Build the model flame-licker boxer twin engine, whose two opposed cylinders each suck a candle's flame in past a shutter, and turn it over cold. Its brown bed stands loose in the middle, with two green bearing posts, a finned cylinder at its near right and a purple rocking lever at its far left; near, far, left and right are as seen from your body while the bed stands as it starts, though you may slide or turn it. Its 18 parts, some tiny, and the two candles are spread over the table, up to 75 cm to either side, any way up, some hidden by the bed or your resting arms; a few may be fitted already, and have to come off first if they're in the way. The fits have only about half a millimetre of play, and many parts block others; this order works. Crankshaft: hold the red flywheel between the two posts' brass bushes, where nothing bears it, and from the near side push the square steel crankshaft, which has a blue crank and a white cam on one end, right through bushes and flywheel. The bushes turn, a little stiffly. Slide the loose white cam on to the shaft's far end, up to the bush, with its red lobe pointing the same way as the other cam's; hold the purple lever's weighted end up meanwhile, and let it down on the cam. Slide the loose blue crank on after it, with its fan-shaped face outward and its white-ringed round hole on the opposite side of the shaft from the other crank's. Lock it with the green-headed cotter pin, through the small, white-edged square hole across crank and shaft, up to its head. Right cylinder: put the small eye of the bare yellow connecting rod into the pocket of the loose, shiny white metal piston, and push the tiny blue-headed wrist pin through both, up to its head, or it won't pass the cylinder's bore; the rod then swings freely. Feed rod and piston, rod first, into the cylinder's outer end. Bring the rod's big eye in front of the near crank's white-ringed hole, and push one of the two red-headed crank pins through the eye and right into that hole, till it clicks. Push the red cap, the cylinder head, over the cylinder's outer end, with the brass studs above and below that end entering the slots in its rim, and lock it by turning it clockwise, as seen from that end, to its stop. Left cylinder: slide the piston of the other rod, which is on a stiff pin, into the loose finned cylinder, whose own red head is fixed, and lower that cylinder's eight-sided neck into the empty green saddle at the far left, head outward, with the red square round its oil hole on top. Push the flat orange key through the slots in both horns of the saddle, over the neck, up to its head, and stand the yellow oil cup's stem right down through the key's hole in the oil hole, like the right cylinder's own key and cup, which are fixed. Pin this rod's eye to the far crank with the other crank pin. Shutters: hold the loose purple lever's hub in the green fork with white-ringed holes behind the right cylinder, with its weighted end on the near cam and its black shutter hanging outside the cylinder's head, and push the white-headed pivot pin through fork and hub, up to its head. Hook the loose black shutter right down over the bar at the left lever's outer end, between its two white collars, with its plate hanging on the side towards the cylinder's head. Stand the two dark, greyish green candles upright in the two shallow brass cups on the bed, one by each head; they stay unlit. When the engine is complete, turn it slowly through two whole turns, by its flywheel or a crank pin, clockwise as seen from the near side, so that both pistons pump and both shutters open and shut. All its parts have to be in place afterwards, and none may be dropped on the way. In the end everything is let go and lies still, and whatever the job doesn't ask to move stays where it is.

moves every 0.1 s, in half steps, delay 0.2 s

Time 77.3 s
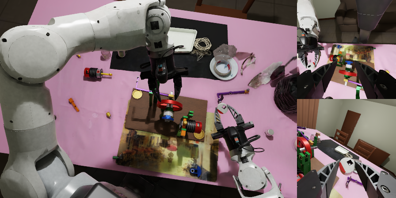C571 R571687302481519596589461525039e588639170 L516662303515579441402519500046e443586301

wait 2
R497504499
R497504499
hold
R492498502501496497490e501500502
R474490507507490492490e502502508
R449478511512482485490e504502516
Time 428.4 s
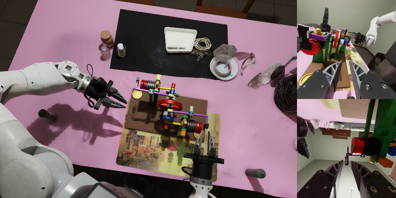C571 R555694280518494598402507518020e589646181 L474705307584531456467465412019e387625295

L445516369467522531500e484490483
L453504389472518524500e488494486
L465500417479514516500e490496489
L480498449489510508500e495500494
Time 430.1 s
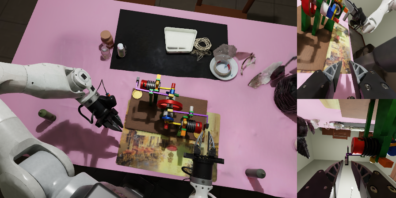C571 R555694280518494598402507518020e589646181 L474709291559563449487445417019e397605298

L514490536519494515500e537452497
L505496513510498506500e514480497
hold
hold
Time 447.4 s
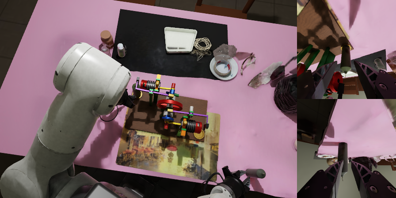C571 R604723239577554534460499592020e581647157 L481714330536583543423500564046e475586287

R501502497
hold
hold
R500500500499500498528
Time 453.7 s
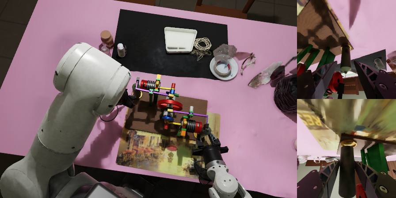C571 R561724286495554584400500494037e586646169 L481714330536583543423500564046e475586287

R496498502
hold
hold
hold
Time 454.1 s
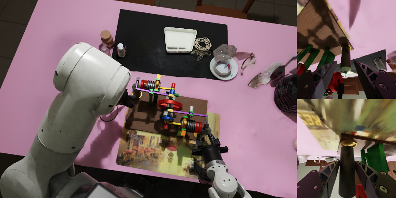C571 R561724286495554584400500494037e586647169 L481714330536583543423500564046e475586287

hold
R494506501496500502490
R492510502494500501490
R493506504
R496504502
R500506500
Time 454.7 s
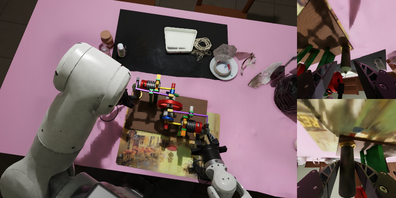C571 R559725286495556583400500494037e586647170 L481714330536583543423500564046e475586287

R502508499
R499510498
R499512498
R499512498
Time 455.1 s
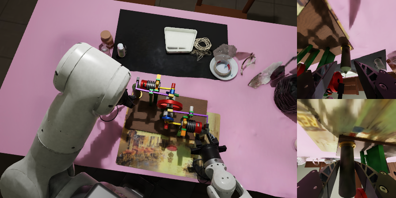C571 R560726287495555583400500494037e586648170 L481714330536583543423500564046e475586287

R499508498
R499504498
R499504498
R499504498
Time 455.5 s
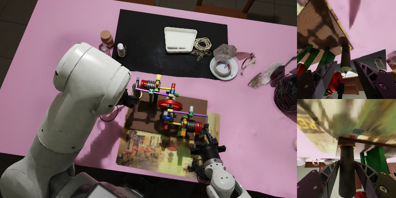C571 R559727287495556583400500494037e586648171 L481714330536583543423500564046e475586287

hold
hold
hold
R499502498500500500514
R499500498500500500510
R502500499500500500508
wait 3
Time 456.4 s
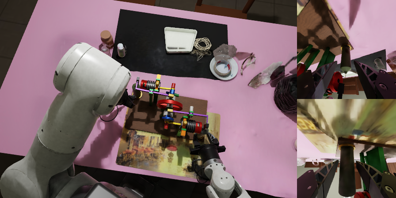C571 R559727287495555583400500494046e586648170 L481714330536583543423500564046e475586287

R501498493
R501494488
R502484474
R504478464
R506476456
R505476454
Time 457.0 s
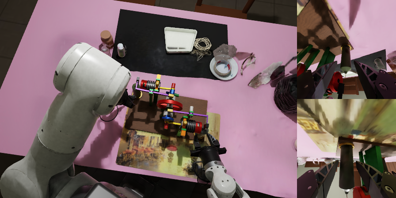C571 R559725284494555583400499494046e586646168 L481714330536583543423500564046e475586287

R505486470
R504496486
hold
hold
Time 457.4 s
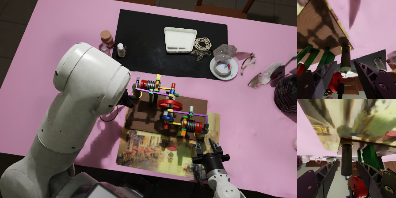C571 R560721277495555583400500494046e585640163 L481714330536583543423500564046e475586287

hold
R492504497497500504500e500500500
R475508495497500515500e501502502
R452510491497500533500e499506503
R435506491497500547500e500508504
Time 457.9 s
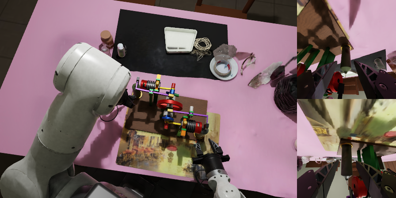C571 R558722276492556582400495494046e585640163 L481714330536583543423500564046e475586287

R426504489497502554500e500510504
R423494491499504559500e501512506
R429484494501508563500e499512507
R443476498503510562500e499514507
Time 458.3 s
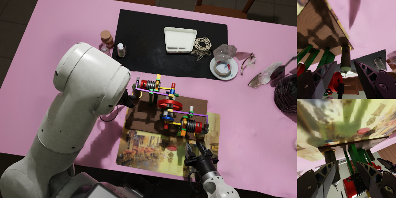C571 R543721274473550582410457496046e585642163 L481714330536583543423500564046e475586287

R459470503506512555500e499514507
R475472504505514549500e499512507
R485476506505514540500e498510505
R494482505506512529500e500508504
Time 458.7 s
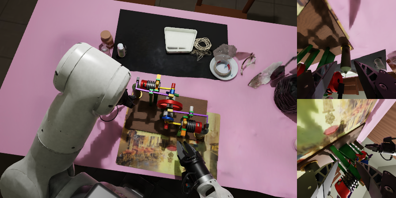C571 R535716275463535586432427500046e585644164 L481714330536583543423500564046e475586287

R496492502502506517500e499506503
R498498501501502506500e500502500
hold
hold
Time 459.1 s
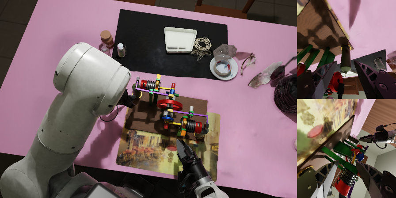C571 R534712275464526590446416502046e585645165 L481714330536583543423500564046e475586287

hold
hold
R487500505498500510500e498510505
R460500514500500534500e494538514
R433496526504502559500e483570524
